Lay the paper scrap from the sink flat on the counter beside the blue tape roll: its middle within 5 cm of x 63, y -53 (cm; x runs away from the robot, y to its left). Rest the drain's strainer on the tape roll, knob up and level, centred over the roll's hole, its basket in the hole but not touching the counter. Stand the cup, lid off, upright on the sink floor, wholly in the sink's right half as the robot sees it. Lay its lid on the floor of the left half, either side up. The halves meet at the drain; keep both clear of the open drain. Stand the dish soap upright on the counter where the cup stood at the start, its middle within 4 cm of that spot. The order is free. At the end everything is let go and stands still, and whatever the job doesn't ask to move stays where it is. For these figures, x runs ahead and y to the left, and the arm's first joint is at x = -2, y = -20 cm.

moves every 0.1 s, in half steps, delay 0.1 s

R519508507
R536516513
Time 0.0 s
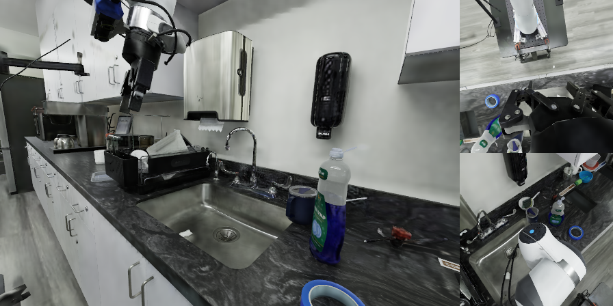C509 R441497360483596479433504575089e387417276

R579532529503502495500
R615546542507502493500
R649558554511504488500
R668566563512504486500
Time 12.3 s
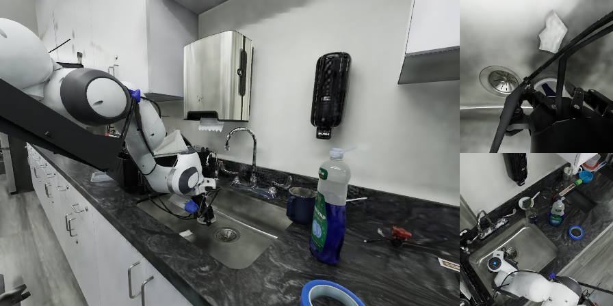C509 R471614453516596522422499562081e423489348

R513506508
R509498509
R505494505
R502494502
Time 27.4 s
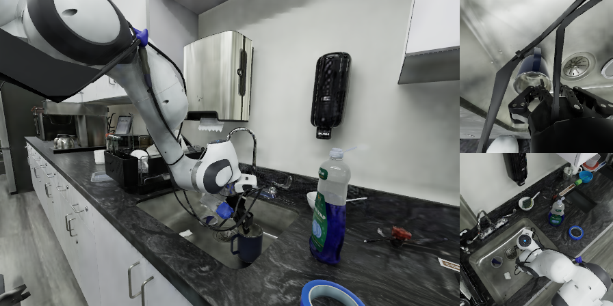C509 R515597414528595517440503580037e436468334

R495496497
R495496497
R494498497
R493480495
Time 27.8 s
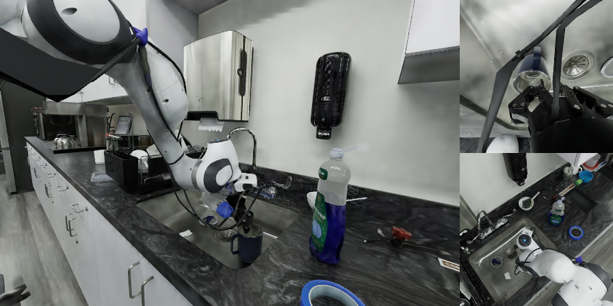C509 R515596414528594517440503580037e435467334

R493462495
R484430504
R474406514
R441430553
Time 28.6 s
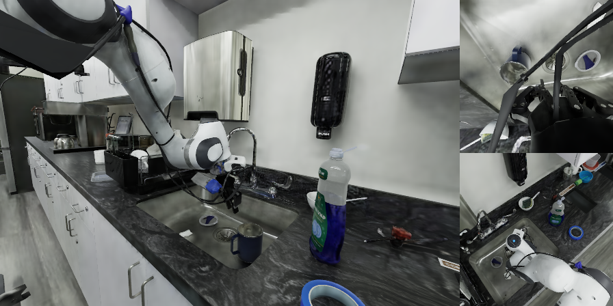C509 R502584426525595518439501580037e429461335

R491660552500504502500
R515646536
R523624531
R522598529
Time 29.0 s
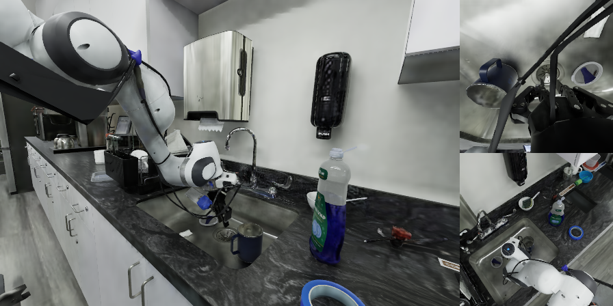C509 R496603431523596515440502580037e428474342

R522578527
R521560523
R519548522
R517540518
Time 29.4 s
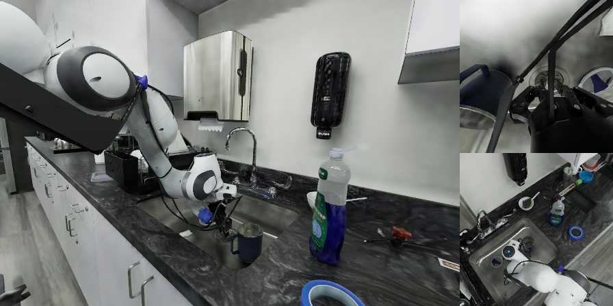C509 R497614432523596515440502580037e430484344

R516536516
R514530514
R514524512
R514518512
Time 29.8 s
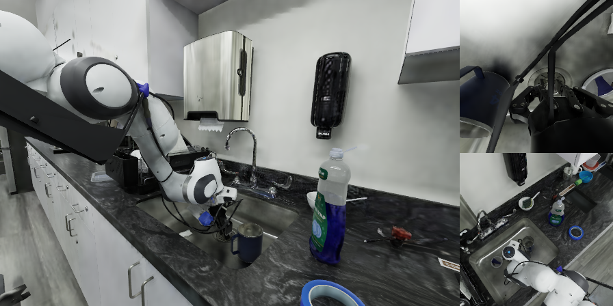C509 R497617433523596515440502580037e430488344

R512516511
R512516511
R511516509
R509516509
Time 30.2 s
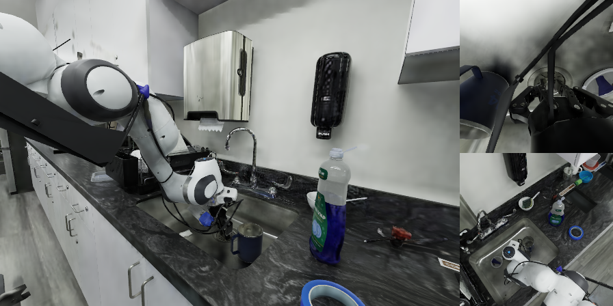C509 R498617434523596516440501580037e430489344

R507512505
R505506505500500500464
R503500504500498500464
R500498500500498502467
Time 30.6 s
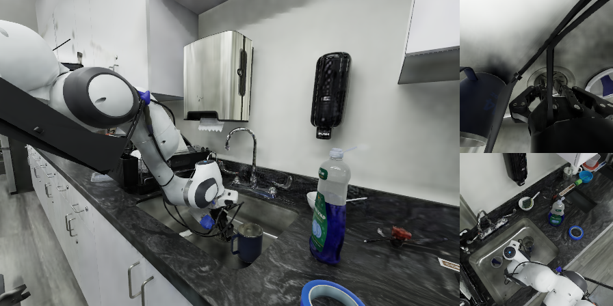C509 R499619435524596517441500581028e430491345

R498498498498498502477
R497498496498498502486
R495498497498498502486
R495498497498498502486
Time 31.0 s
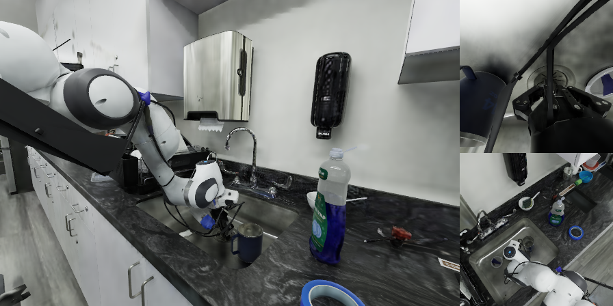C509 R499619435524595517441500581015e430492344

R495498497
R495498497
R496498499
R496498499
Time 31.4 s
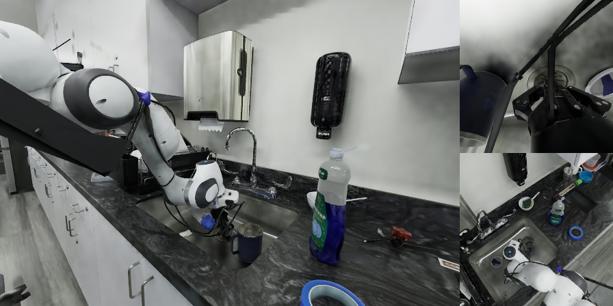C509 R499619435524596517441500580015e431492344

R496498499
R496498499
R496498499
R498498498
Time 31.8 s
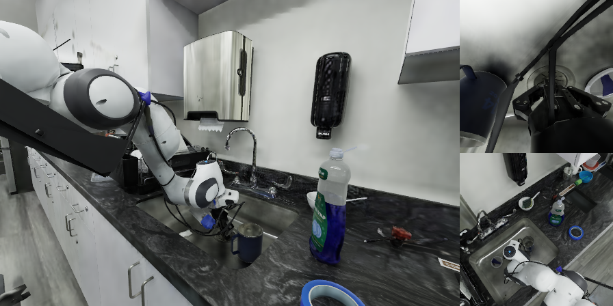C509 R499619435523596517441500580015e431491344

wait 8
R498476498
R498454498
R483412480
R468378462500502500490
R458348429498504500490
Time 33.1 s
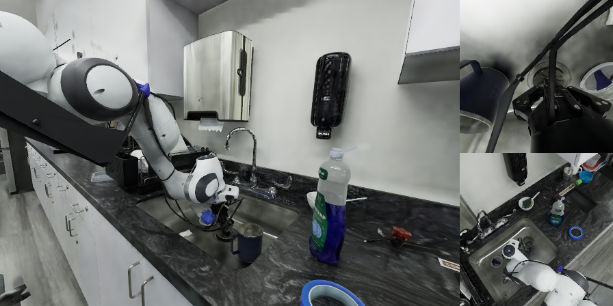C509 R498613435523596517441500581015e430485343

R454330403498506498490
R462326374500510498490
R473330352499512496490
R493342333499514496490
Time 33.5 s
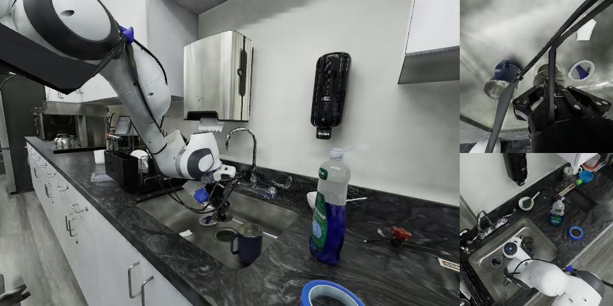C509 R494590425522596516442500582015e425461337

R508354325501514496490
R527372320501514496490
R543386318504514497490
R562404320503512495490
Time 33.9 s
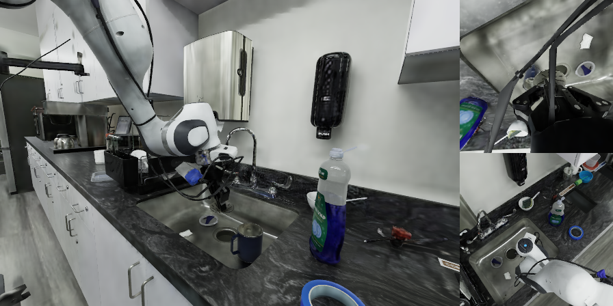C509 R496569401523596513449501586015e420439321

R576418324503512495490
R589434328503512495490
R598448335503512495490
R611464341503512495490
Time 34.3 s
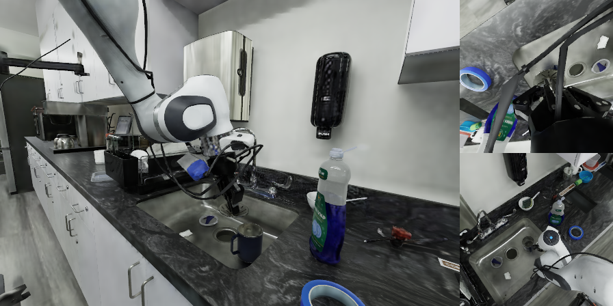C509 R506559373524596511454501589015e419429306

R620474346503512495490
R629488351503512495490
R635498354503510495490
R637508368503508494490
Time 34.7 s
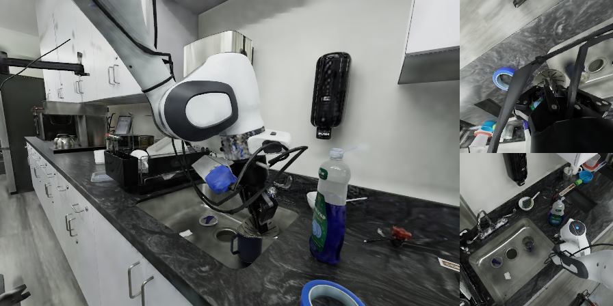C509 R521556347524596510460500592015e422427297

R643518381501508494490
R634526407501506494490
R625532428
R601532458
